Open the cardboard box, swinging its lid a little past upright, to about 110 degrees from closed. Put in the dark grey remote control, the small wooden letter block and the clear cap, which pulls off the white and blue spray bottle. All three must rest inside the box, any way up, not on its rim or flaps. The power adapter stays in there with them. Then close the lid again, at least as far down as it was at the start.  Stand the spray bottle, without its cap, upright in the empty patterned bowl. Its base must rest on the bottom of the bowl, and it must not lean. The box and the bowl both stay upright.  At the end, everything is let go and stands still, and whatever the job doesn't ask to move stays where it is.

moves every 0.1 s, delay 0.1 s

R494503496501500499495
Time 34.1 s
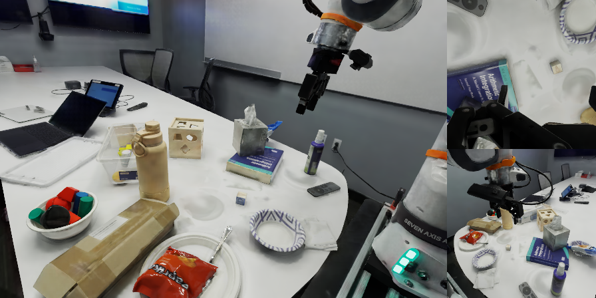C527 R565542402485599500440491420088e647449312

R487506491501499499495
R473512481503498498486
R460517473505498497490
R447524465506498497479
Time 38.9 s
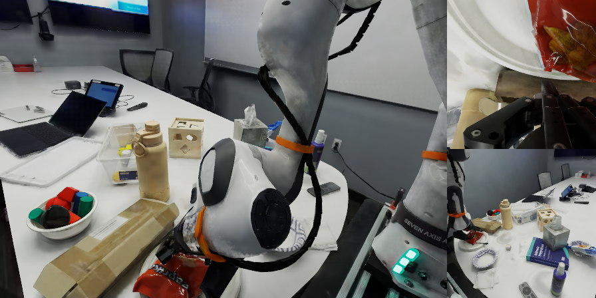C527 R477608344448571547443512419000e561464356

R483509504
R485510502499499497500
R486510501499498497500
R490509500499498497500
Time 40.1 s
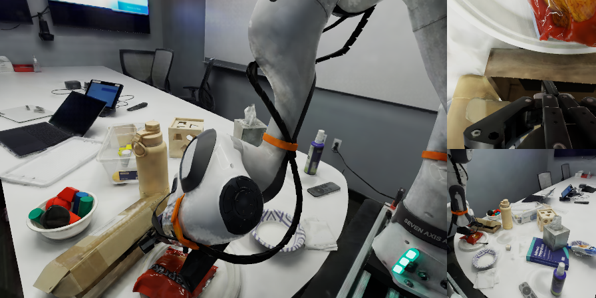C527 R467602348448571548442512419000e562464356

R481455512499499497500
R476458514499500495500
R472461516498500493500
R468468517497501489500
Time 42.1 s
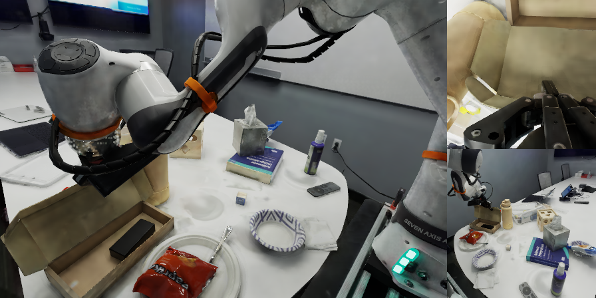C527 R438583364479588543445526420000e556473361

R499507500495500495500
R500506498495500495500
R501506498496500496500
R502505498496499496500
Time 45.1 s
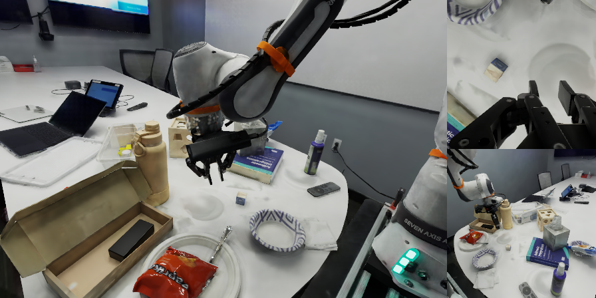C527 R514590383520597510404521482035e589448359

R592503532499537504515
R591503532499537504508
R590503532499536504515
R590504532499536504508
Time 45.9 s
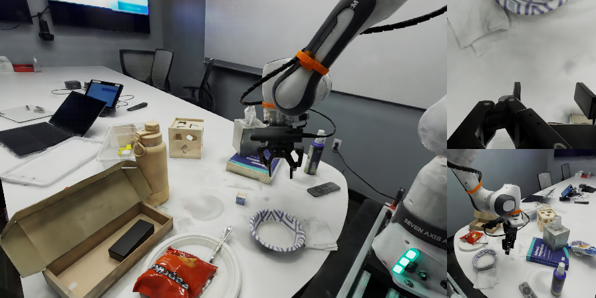C527 R566597404515598485417521551066e604442355

R588518531505533507512
R586521531507532507507
R577525528509530507505
R569528525510527507500
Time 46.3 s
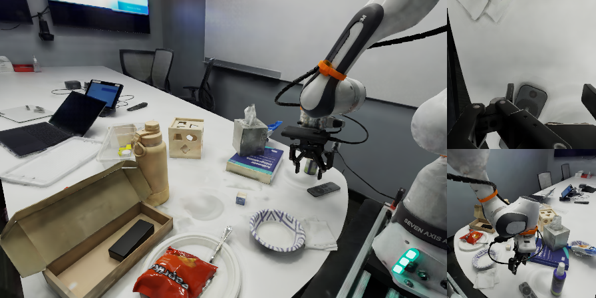C527 R589601413505599485434514574075e609443360

R555528520510523507500
R546526517510519506500
R534520513508514504500
R526515510507510502500
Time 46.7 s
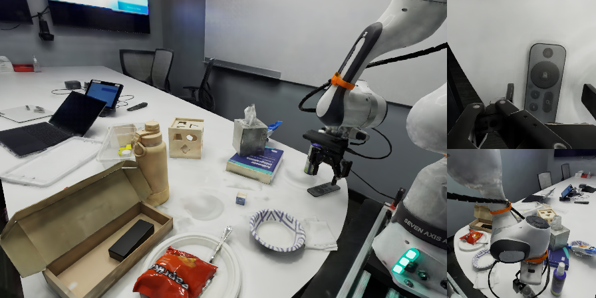C527 R604609419495600493451504587075e613445368

R515508506505505500500
R507503505504503500500
R503500504504502499500
R503498505504501499500
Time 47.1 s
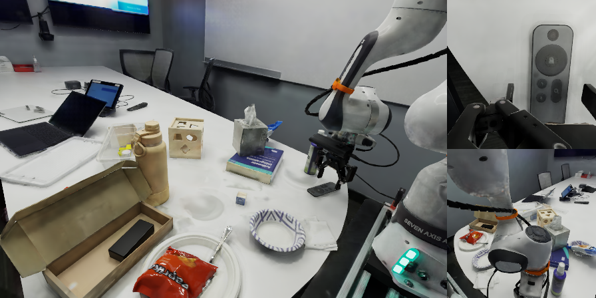C527 R606611420494600494454502589075e615447372

R504498504504501499500
R504499504503501499500
R503499501
R503500499
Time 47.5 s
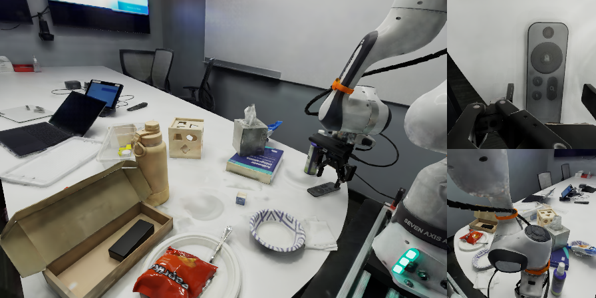C527 R607611421494600497454500589075e615447372

R502500498
R502500498
hold
hold
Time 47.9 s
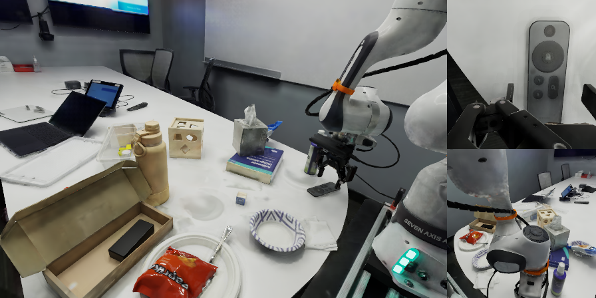C527 R607611421494600497454500589075e615447372

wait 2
R499505502
R497512502
R497517502500500500494
R496521502500500500494
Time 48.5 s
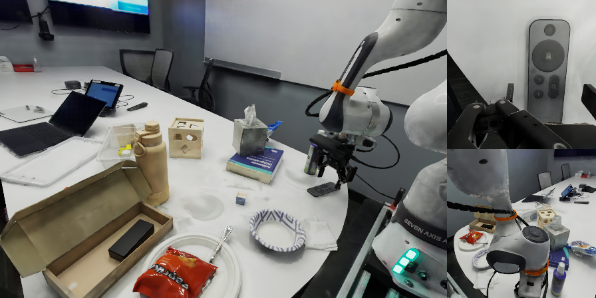C527 R607613421495600498455499589074e615447374

R495521502500500501495
R494520503
R494515504
R495510505
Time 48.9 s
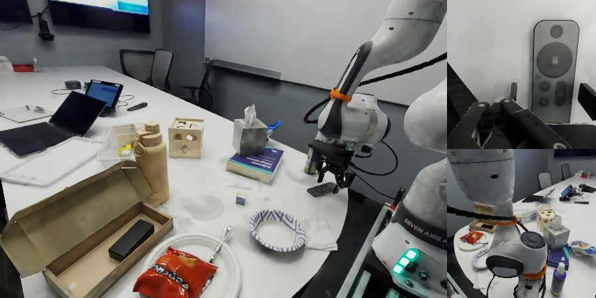C527 R607617420495600498455499589069e615450379

R496506506
R496504506
R497502505
R498502502
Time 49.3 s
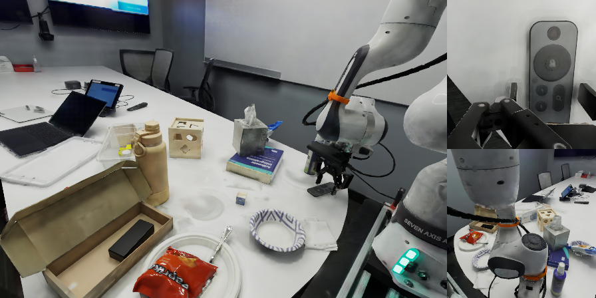C527 R606619421494600498456499590069e615452381

hold
hold
hold
hold
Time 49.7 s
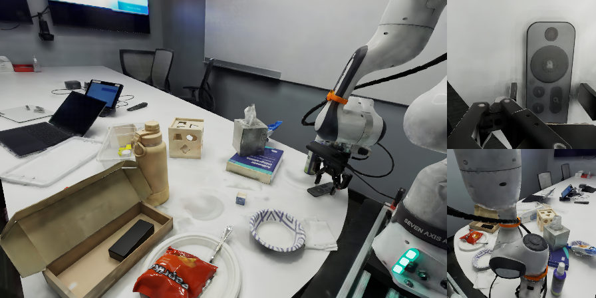C527 R606619421494600498455499589069e616452382

hold
hold
R500499500500500500460
R500499500500500500460
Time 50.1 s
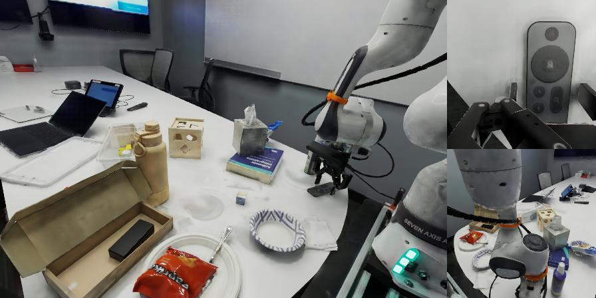C527 R606619421494600498455499589066e616452382

R500499500500500500460
R500499500500500500460
R500499500499500500460
R500499499499500500460
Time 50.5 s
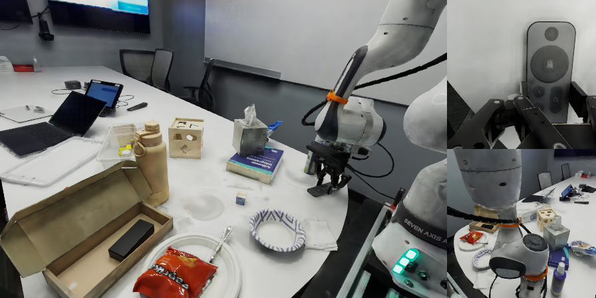C527 R606619421494600498455499589048e616452382

R500499499499500500460
hold
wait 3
R500490499
R501481499
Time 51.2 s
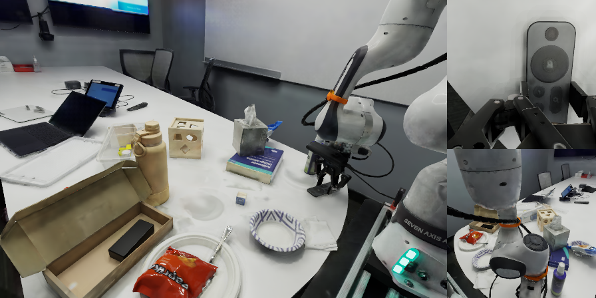C527 R606619421493600497455499589048e615451381

R494468496498500498490
R488457494496500497490
R468452485492500495490
R451450477489499494490
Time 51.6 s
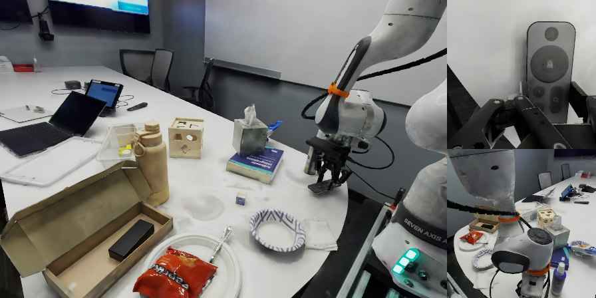C527 R601610419495599489454508588048e612446370

R437455470489498494490
R430461466491496494490
R427469465494495495490
R425476464497494496490
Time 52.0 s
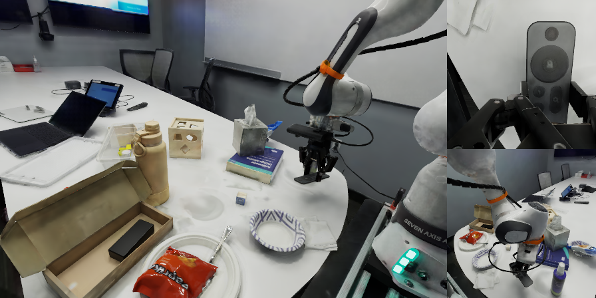C527 R581600410500598479450518585048e608442358

R423482464500494498490
R421485464501493500490
R420488464503493501490
R420490465504493502490
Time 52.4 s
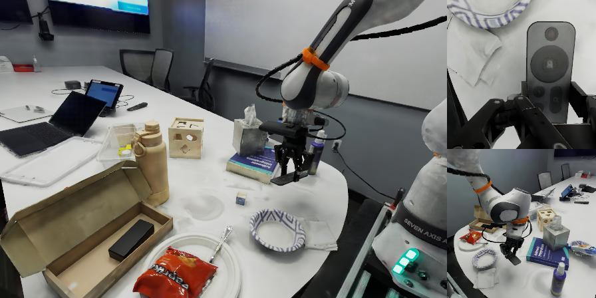C527 R557595398503598479442519579048e604441352

R419492465505493502490
R418494465505492503490
R416496466505492503490
R414499468505492504490
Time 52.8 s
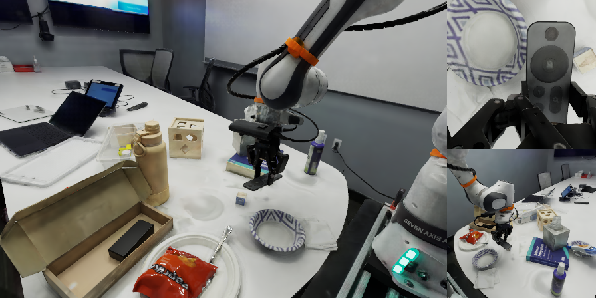C527 R533591385502599483433514573048e599442349

R413502470506492504490
R411504471506492504490
R410507470505492504490
R408509469505492505490
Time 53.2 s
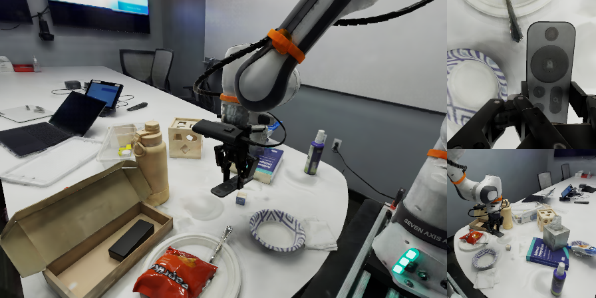C527 R509588374501599489425508566048e592445352

R406512468504492505490
R406515467504492504490
R406519468503493504490
R409523469502493503490
